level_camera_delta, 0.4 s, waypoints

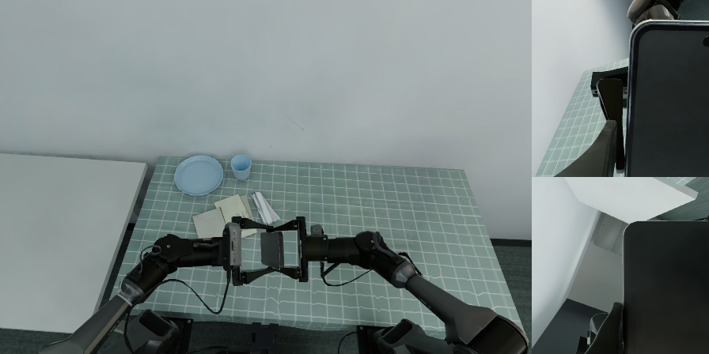R 34 681 252, -96 27 8, 3 38 -92, 78. L 22 648 240, 96 25 15, 4 39 -92, 86. Camera 964, 2 83 56, 100 -3 0

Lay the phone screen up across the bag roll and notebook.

R500500500500500500489 L502501499500501500486
